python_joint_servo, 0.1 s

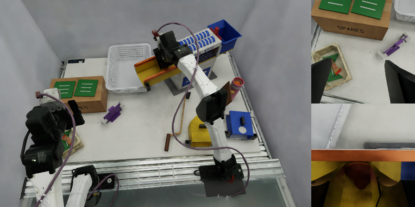R joints 25 134 142 -54 5 -1, 535 -73 202, 67 21 -71, 37 -92 7, 37. L joints 7 39 65 -51 -1 0, 212 335 304, 90 14 -42, 15 -99 -1, 82. Camera -141 10 932, 51 -3 -86, -7 -100 -1
right.servo_j([0.436, 2.335, 2.479, -0.936, 0.082, -0.015])
right.gripper.move(0.037)
left.servo_j([0.124, 0.676, 1.129, -0.892, -0.020, -0.005])
left.gripper.move(0.082)

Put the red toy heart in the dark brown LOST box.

right.servo_j([0.437, 2.208, 2.320, -0.792, 0.081, -0.013])
right.gripper.move(0.031)
left.gripper.move(0.083)
